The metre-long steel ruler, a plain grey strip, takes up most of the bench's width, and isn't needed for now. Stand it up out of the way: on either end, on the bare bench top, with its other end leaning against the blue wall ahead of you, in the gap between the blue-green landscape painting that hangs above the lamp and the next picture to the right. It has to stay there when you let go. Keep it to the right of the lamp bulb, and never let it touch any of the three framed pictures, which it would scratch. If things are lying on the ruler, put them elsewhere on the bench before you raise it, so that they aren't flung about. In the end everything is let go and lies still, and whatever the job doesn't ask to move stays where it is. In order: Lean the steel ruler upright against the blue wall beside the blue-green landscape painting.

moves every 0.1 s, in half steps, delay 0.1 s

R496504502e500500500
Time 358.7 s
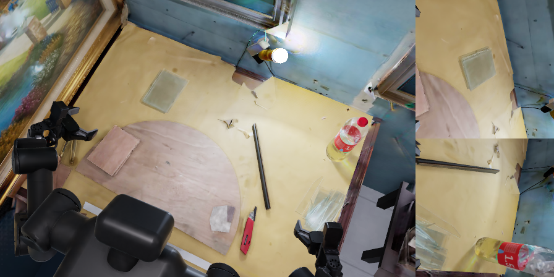C569 R589809297503559581600501495107e526795200 L395808387561557556567501426107e369801278

R488514503495496498500e502498499
R474528506488490497500e505496497
R460540510480484494500e508494494
R447554509477480493500e508492494
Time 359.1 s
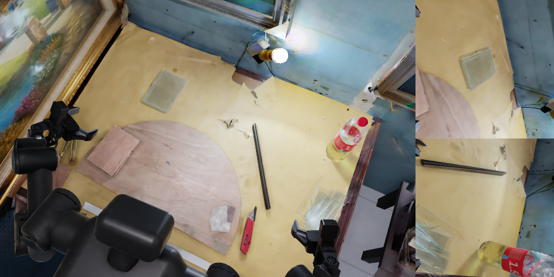C569 R586813297502563577600499499107e526794200 L395808387561557556567501426107e369801278

R433562507474476492500e507492490
R423570501469472490500e508490489
R414572496466470489500e512488488
R406576489465466488500e511488486
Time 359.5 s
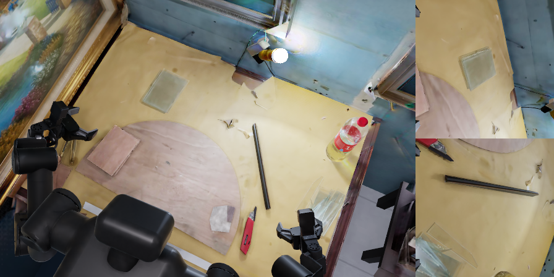C569 R574825298495578563598493516107e528792198 L395808387561557556567501426107e369801278

R399574479465464486500e508486485
R394572468465462488500e508486483
R390566459467460487500e509484482
R388558451469460486500e509482481
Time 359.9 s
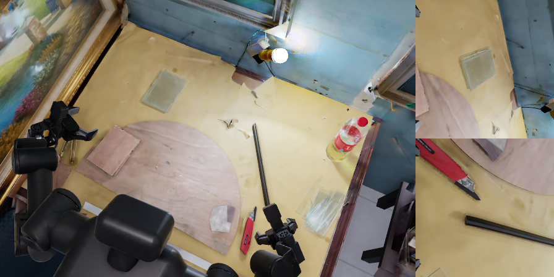C569 R556839293493591540590489542107e530790195 L395808387561557556567501426107e369801278

R388550444470460488500e509482481
R391542436473460490500e509482481
R395534432476460491500e508480479
R398524429478462491500e508480479
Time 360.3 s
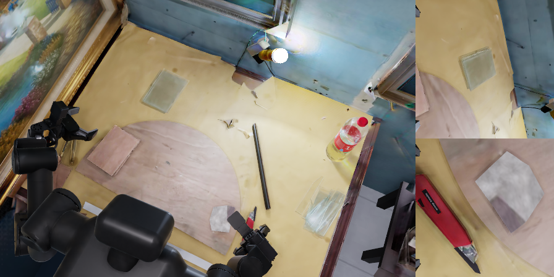C569 R536848282495598520574490567107e532786192 L395808387561557556567501426107e369801278

R403516431481466493500e507480481
R412508431485468496500e507480481
R423502435487472495500e507480481
R432496439488474497500e507482486
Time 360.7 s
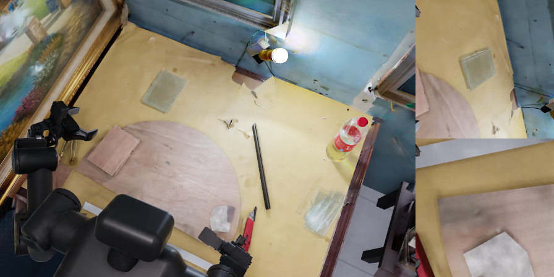C569 R518850267500600506554495584107e534782188 L395808387561557556567501426107e369801278

R440494447489478501500e505484487
R455494455494484501500e506486489
R467494467496488500500e505488491
R480496481497494499500e502494495
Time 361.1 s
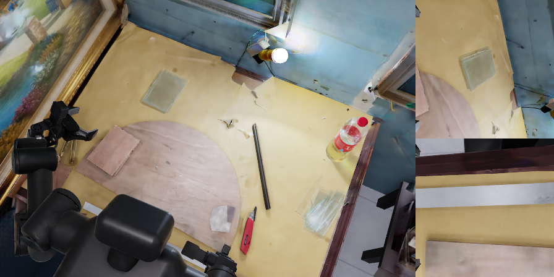C569 R509849260500600501544499590107e534779186 L395808387561557556567501426107e369801278

R489498492e499498498
R496500495
hold
hold
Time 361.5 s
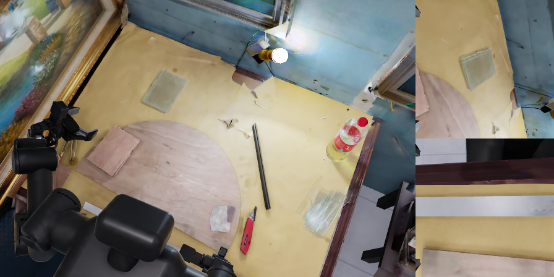C569 R507849258500600500543499590107e534779185 L395808387561557556567501426107e369801278

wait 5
R500504500500500500460
R500508500500500500460
R500512500498500501460
R500510500498500501462
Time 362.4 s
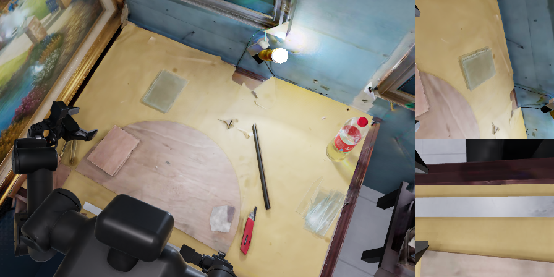C569 R507850258500600500543500590072e534779185 L395808387561557556567501426107e369801278

R501510502500500500475
R501510502500500500486
R501512502
R502510504
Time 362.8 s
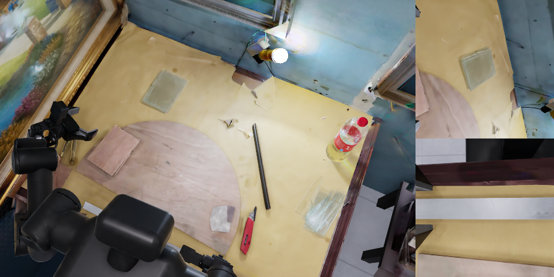C569 R507852257500600500543500590041e534779185 L395808387561557556567501426107e369801278

R502510504
R502510504
R501512502
R503510501
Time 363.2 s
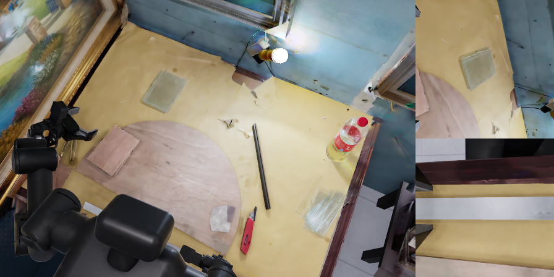C569 R507854257500600500543500590041e534780186 L395808387561557556567501426107e369801278

R503510501
R504510503
R502512504
R502510504
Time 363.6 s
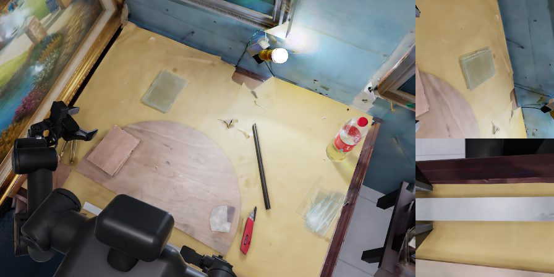C569 R507855257500600500543500591041e534780186 L395808387561557556567501426107e369801278

R500500500
R500500500
hold
hold
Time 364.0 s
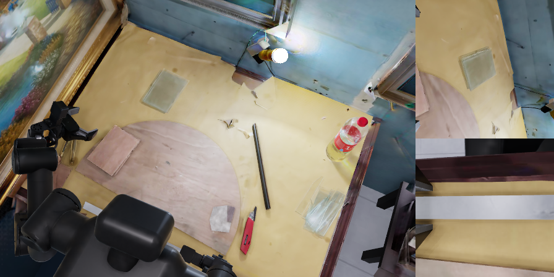C569 R507856258500600500543500590041e533780186 L395808387561557556567501426107e369801278

R500500500500500500460
R500500500500500500460
R499502498500500500471
R499500498500500500473
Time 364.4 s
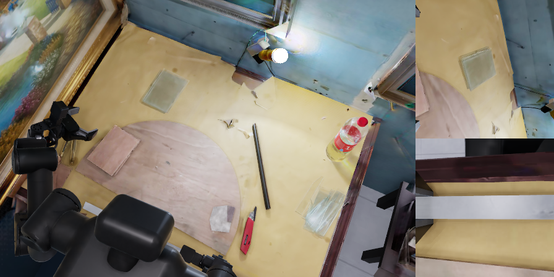C569 R507855258500600500543500590028e533780186 L395808387561557556567501426107e369801278

R499498498498500501473
R499498498498500501472
hold
R502498504
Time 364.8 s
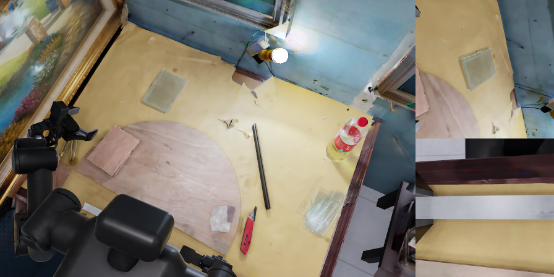C569 R507855257500600499543501590028e534780186 L395808387561557556567501426107e369801278

R502498504
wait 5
R519470513
R537440522503498501490
R562426544509502500490
R574426549510504502490
